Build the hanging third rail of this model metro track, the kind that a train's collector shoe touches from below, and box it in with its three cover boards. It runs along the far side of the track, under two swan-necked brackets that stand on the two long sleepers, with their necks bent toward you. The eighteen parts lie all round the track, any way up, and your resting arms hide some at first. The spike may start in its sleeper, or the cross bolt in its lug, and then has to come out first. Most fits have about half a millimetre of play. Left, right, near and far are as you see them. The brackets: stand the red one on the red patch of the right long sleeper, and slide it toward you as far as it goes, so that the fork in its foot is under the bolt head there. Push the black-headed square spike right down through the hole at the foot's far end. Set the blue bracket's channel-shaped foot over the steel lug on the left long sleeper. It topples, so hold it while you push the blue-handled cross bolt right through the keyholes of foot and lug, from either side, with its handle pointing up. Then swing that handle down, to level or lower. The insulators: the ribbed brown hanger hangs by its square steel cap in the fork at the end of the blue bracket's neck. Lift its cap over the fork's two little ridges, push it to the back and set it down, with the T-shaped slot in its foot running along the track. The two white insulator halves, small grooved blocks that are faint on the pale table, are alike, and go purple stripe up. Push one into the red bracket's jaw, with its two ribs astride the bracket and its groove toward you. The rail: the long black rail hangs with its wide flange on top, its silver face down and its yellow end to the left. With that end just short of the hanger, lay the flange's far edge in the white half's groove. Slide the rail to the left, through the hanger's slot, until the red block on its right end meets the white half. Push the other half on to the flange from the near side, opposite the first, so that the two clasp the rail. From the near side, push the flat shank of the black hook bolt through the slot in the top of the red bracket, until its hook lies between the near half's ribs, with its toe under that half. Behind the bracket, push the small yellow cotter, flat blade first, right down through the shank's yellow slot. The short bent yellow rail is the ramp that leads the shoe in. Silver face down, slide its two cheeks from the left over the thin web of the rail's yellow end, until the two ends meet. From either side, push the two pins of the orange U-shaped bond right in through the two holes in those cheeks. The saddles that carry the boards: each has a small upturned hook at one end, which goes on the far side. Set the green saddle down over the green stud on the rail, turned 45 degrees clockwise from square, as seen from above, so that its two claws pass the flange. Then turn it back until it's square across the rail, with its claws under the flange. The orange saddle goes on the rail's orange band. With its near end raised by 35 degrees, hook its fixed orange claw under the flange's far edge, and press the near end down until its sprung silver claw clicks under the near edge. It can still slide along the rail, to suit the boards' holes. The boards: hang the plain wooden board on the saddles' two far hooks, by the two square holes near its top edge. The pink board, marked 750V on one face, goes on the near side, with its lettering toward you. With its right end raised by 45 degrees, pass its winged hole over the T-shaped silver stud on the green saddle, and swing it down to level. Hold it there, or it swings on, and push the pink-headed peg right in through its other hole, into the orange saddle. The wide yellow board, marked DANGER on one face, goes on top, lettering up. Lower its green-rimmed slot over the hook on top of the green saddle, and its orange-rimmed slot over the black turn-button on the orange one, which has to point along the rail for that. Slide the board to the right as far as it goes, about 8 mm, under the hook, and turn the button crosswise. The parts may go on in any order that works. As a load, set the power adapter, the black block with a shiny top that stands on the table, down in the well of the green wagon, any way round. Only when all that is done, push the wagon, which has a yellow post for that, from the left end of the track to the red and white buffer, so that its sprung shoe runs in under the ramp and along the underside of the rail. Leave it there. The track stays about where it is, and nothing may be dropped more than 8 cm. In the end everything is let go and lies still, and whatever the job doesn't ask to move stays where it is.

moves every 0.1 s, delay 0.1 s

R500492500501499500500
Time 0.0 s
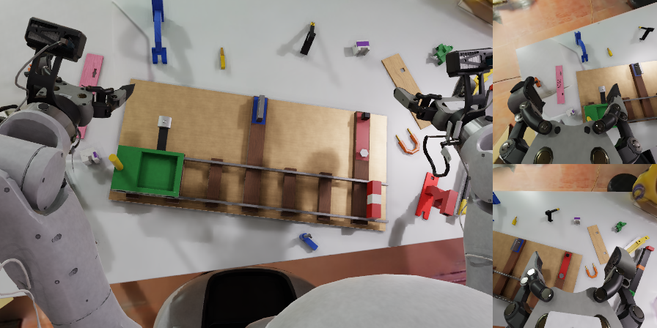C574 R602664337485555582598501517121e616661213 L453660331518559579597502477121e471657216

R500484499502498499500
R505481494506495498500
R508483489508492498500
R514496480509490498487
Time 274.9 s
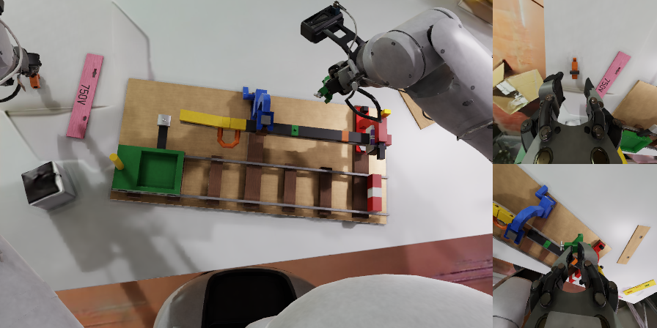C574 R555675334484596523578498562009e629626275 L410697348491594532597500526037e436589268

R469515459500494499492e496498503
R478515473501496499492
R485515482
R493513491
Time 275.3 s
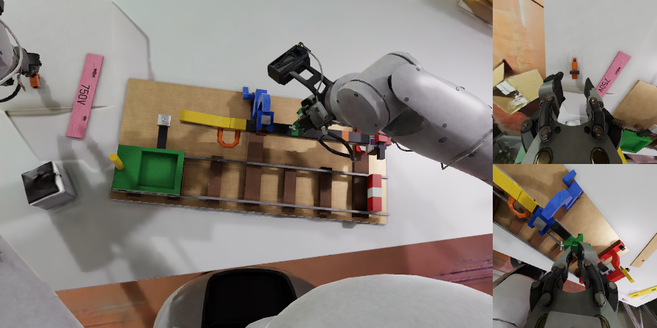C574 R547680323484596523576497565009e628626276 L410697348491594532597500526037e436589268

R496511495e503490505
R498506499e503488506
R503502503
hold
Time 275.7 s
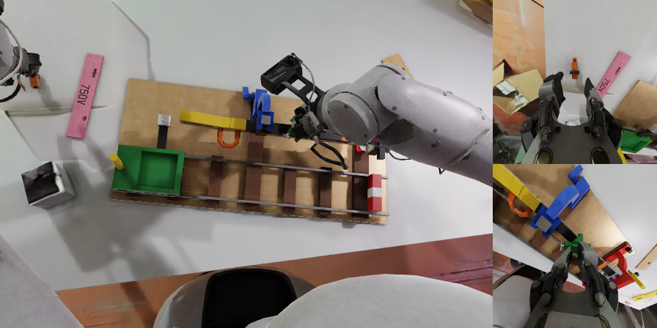C574 R545684321484596522575497566009e628625277 L410697348491594532597500526037e436589268

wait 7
R500501500
R500503500
R500505499e503488506
R500507499e503485507
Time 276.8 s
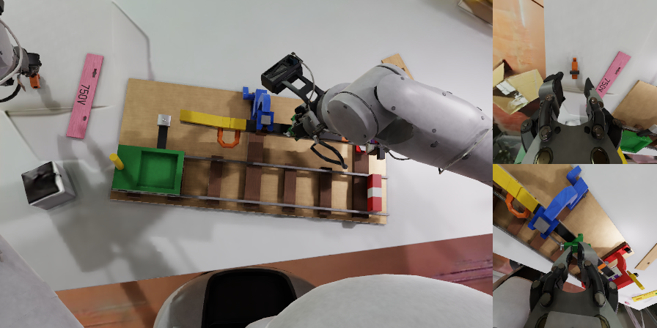C574 R544685320483596522575498566009e628624277 L410697348491594532597500526037e436589268

R504506502
R502506501
R501506500
R500504499e501495502
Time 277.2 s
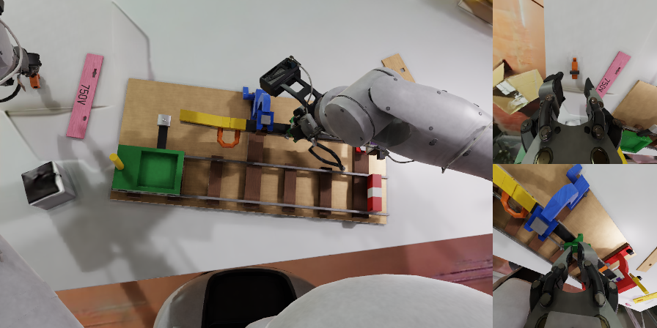C574 R545687321484596523575497566009e628621278 L410697348491594532597500526037e436589268

Re501494503
hold
hold
hold
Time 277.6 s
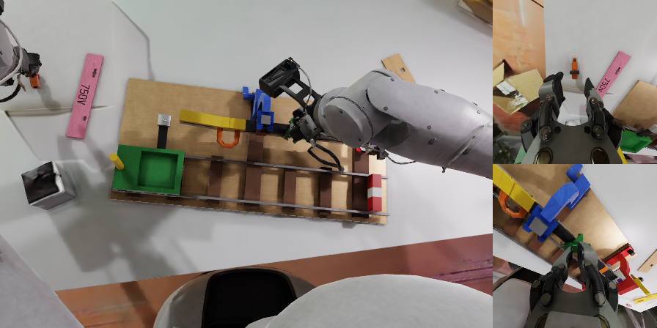C574 R545688321484596523575497566009e628620279 L410697348491594532597500526037e437590269

hold
R500500500498500499492 L499508504499500500500
R500500500496500497492 L498515508497500499500
R499500501496500497492 L499519506
R498500501497500497492e491487508 L497518504
R498500500499493498492e497485508 L498515502
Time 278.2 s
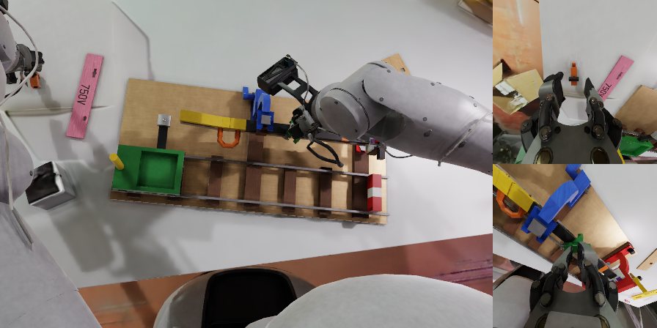C574 R545688321487597518575498566009e626619280 L409702350492595530597500526037e442598271

R499500500500484499492 L499512502
R500501499500482500492 L499508502
R501501500500483500492 L499506501
R501501500499483499492 L499504500500500500464
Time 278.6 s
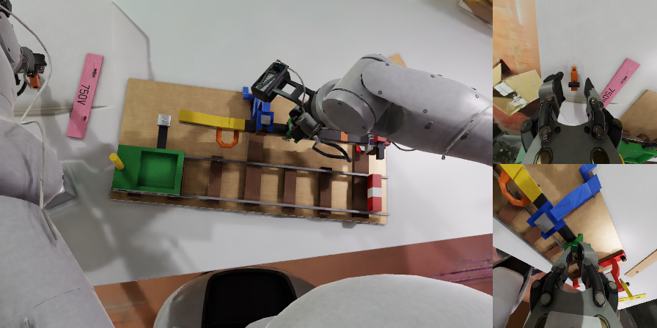C574 R544688321484598515559497581009e626615282 L409706352492595530597500526037e445605272

R501501500499483499492e501487504 L500502499500500500464
R501501500500483500492e501486504 L501501499500500500478
R501501500500483500492 L501501499500500500480
R501501500500484499492 L500499499500500500480
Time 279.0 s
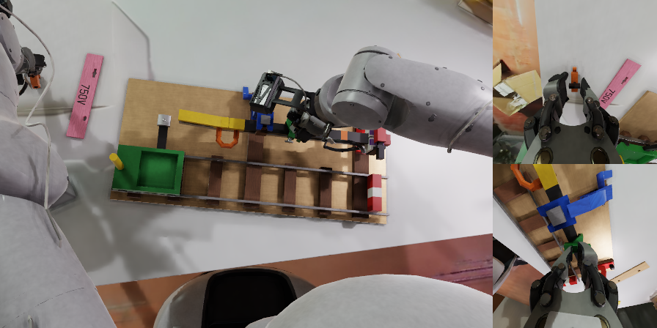C574 R544688320481598510536498593009e627611283 L409706352492595530597500526021e446606272

R501501500500483499492 L499498499500500500480
R501501500500482500492 L499491499
R501500500500484500492 L498486500
R501500500500491499492 L498487503
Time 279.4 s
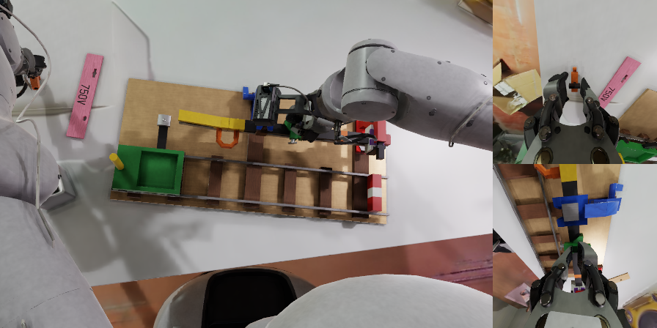C574 R544688319479598505511498599009e627609284 L409705351492595529597500525021e444603272

L499490502
L499491500
L498490501
L498491501
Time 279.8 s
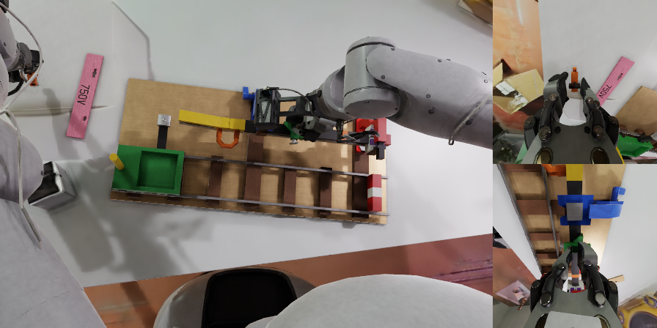C574 R544688319479598504506498600009e627608284 L409701351492595529597500525021e442599272

L498492501
Re499494502 L498491501
Re499494502 L499492501
L499495501
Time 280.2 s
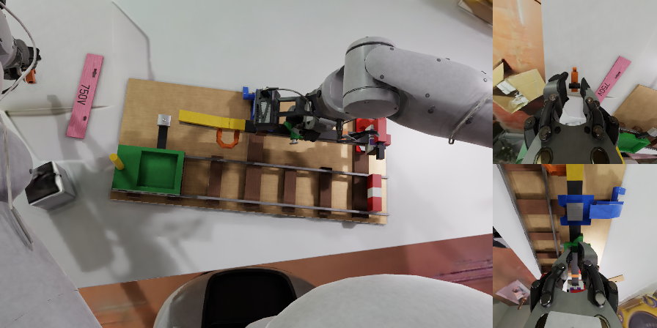C574 R544688319480598504505498600009e626608284 L409698351492595530597500525021e441596272

L499498501
L498498500
L498498500
L498499501
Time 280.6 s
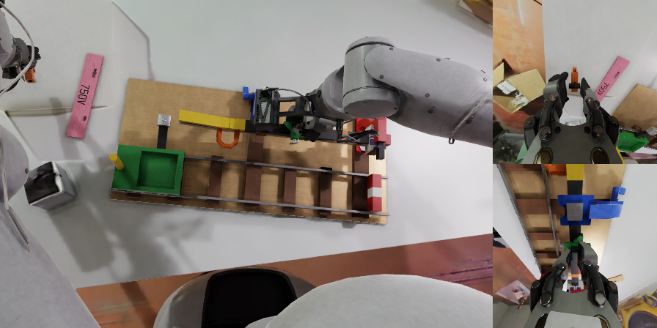C574 R544688319480598504506498600009e626607284 L409698351492595530597500525021e441595271

hold
hold
L503501499
L502501500
